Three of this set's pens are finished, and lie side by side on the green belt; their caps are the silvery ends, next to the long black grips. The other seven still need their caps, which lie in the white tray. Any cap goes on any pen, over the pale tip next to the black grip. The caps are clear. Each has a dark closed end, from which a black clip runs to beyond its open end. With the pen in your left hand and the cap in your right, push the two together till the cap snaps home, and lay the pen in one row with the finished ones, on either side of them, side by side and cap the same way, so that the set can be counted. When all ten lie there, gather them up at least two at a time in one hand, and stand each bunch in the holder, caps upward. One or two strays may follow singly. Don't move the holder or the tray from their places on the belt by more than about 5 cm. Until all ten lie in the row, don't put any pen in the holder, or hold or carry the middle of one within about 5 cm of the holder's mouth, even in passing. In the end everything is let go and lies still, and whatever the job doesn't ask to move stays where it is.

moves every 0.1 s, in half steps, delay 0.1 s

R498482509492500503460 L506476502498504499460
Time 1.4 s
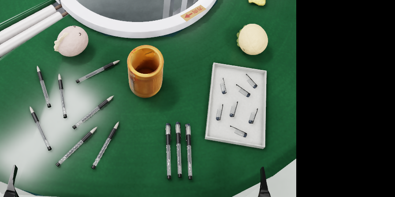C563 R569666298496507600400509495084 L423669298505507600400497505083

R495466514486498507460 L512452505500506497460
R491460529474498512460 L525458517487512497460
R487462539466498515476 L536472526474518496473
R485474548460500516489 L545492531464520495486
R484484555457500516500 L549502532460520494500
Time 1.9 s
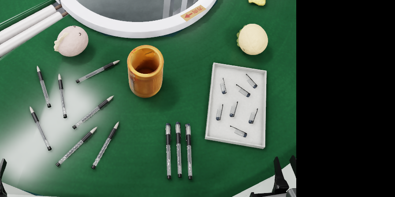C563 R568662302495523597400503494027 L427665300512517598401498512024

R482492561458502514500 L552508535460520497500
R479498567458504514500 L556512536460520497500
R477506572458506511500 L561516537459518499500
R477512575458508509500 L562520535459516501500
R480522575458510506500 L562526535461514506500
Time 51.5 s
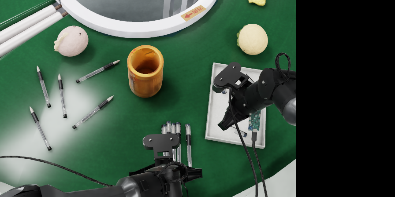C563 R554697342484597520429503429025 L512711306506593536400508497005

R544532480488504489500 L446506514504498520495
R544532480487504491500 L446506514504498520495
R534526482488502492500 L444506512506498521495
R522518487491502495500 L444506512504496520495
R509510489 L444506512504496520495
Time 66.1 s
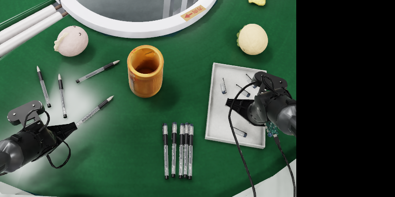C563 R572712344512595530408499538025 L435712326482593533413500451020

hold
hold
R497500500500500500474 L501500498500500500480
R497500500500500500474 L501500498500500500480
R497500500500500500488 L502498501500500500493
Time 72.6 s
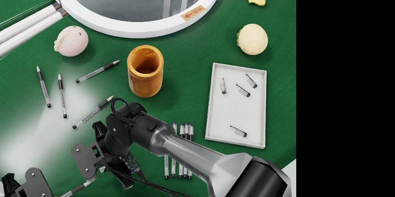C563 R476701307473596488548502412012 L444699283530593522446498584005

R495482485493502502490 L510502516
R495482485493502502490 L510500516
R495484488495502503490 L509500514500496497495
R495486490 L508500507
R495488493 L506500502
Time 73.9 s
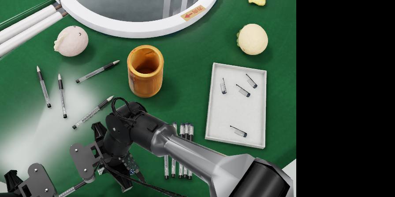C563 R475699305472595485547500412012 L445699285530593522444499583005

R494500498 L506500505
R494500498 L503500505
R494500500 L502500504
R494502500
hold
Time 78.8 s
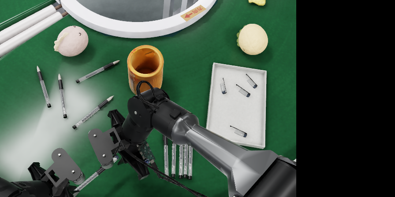C563 R485695311469594486544501410025 L460698291533591525431505572005

R602518547498524487500 L528510511496474507495
R614520552498528487500 L532512515498468509495
R595520540498522487500 L515510513499476507495
R596522539498522487500 L515508516501476508495
R602522541498526487500 L521508516502476510495
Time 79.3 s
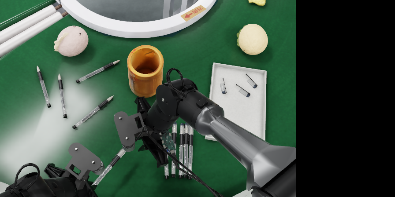C563 R497695319469595491531501405025 L470699294528592527420506559005

R615522547496530486500 L528506522504470511495
R598522537496524486500 L511506518504478511495
R597522534495526488500 L510506519502476513495
R603522537495530488500 L511506520502474515495
R612522542495536488500 L519504524504468517495
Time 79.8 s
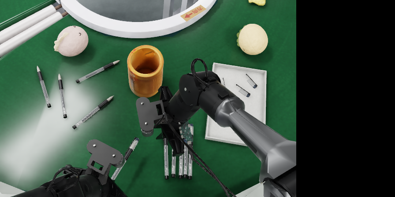C563 R508695328469595496517502401025 L480699297522592531411506546005

R615522547495538488500 L522502530505464515495
R617524549492540488500 L526502534507462517495
R606524539492536488500 L518498534507466517495
R602524541494538489500 L521496537505466515495
R602526544494542489500 L526494541505462515495
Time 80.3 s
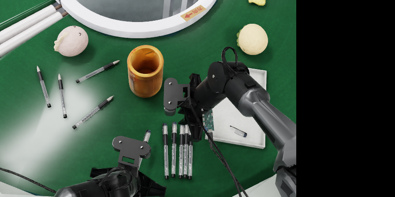C563 R523695337470595503494501400025 L494702300512593534403503525005

R593524539494536489500 L515492537507466514495
R594524542492540491500 L511490536506468511495
R592524543494542492500 L505486536508470509495
R583524533494536492500 L494482532508476509495
R579522529494534492500 L484480528508482509495
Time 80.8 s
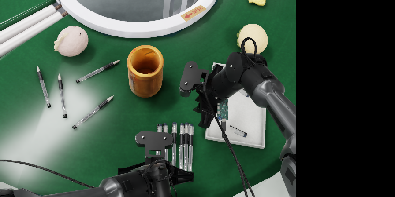C563 R534696346472596510469501405025 L507705305506594535400504506005

R574522527494534492500 L476478524508486509495
R573520526494534492500 L475478523508486509495
R565520520495526490500 L469476521508488509495
R562520514495524490500 L463478518508492512495
R559520514495522490500 L461478517508494512495
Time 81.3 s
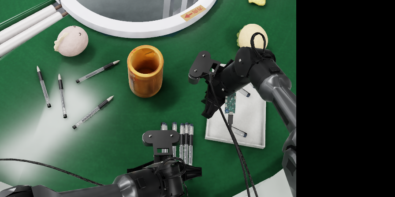C563 R539697352474596514453500412025 L510707306505594534400505499005

R559518514495522493500 L461480517508494512495
R559518514495522493500 L460480518509494511495
R556516509497518492500 L460476518509494511495
R553516506497516492500 L462478520509496511495
R553516506497516492500 L462482520509496511495
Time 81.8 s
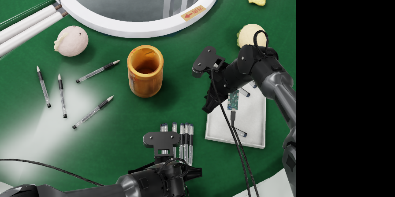C563 R542698355476596516444500417025 L511709306503594534400504498005

R554516508497516492500 L463482518509496511495
R551516505495512490500 L463476518511498509495
R550516501495508490500 L462472520511498509495
R548516499495506490500 L460470521511498509495
R548516497495506490500 L459470520511498512495
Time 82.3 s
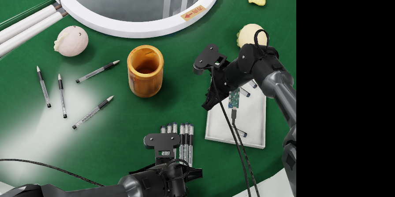C563 R542698356476596517441500420025 L511710306503594533400504497005

R546516495495506490500 L458470521511498512495
R538514496495506493500 L463472518509498508495
R522512493495502496500 L470478513508498507495
R511510491 L482488508503498505495
R505506491 L489496506
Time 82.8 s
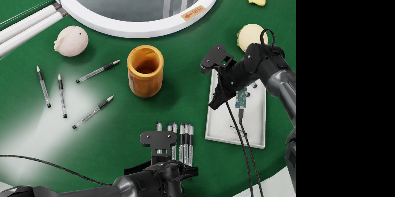C563 R548699357480596517438501421025 L508707307501593538400501498005

R501504493 L495498503
R501502496
hold
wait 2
R502504504500510500500 L507502501
R503506508500520500500 L513506501
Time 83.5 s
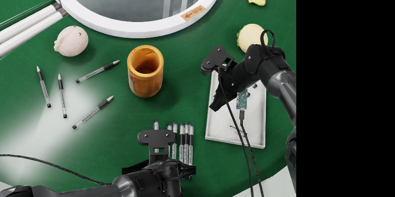C563 R548700356480597516438501421025 L506707308499593538400500497005

R508510518502534501500 L517512502
R509512526503544500500 L518518500
R509512532504548501500 L513524498
R508510533507550501500 L511526496
R505508536510548504500 L507524498
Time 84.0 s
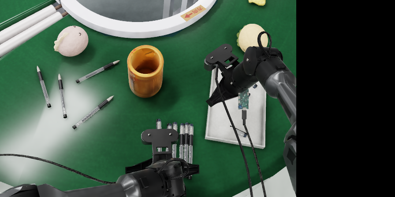C563 R552703358486597518420499440025 L508708309499593538400500497005

R506506539513548503500 L510522498
R506506539512548505500 L510516498500500497514
R506506539512548505500 L510512498500502497505
R505504536512542505500 L508482497
R503498537514536505500 L505454497
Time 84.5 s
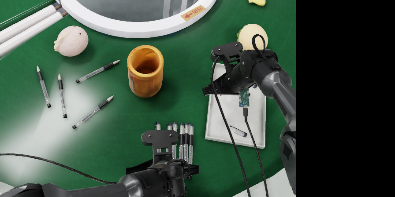C563 R554707362492597524404499472025 L508710309498593538400500496011

R500492534516526503500 L484444510500498500500
R497490531514518502500 L460444521498496499500
R495490524513508501500 L440464533498492499511
R494490522511502499500 L426484539497492500511
R493486520510500498500 L425498538496492502506
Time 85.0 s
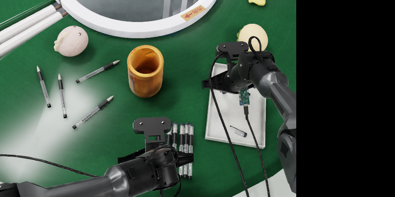C563 R555708365495596527401498488025 L502700313498592539400501493017

R493488518508498499500 L429506539494494500500
R493486518508498499500 L432508539496494499500
R493486518510496498500 L435510539497494497500
R494486516508498499500 L436510540497494497500
R497486516508498499500 L436508540498494496500
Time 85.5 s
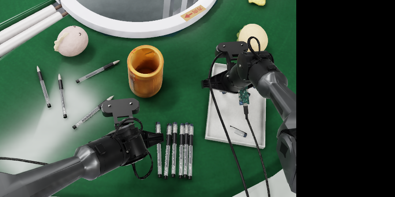C563 R555708365495596528401498488025 L486699322494593536401499486020

R499490510 L437510538500494497500
R499492507 L436510540500494497500
R500494503 L435510541498494499500
R502496501 L438510541500496497500
R500496500 L438510541498494496500
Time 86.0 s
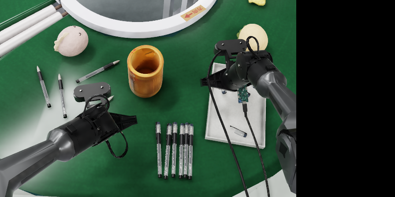C563 R555707367495595531401499487025 L470699332491593536402498480020

L439510542498494496500
L440510541498494496500
L441510544501494496500
L439508545501494496500
L442508545501494496500
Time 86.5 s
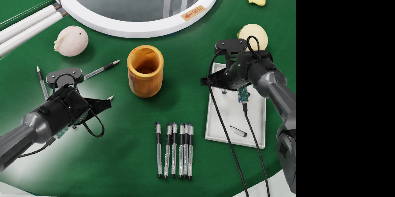C563 R555707367495595531401499487025 L455699340488593534404498474020

L442508548502494494500
L446508553504494495500
L447510555504494495500
L448512553504494495500
L454510550504494495500
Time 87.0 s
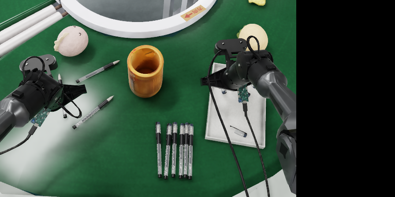C563 R555707367495595531401499487025 L440698348486593534406497467020

L469510542504496495500
L478512537504498495500
L485516532504498495500
L495516527505500494500
L504522522505500494500
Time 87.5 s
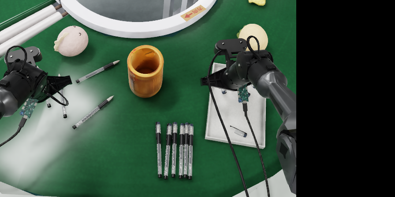C563 R555707367495595531401499487025 L431699353484593533407496464020

L513526519505502494500
L514528515504502493500
L512526513502502494500
L511528509
L512530508
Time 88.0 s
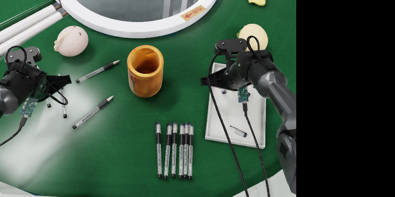C563 R555707367495595531401499487025 L430702355485593534407498464020

L512532508504500495500
L510532506
L509524508
L512518508
L512514508
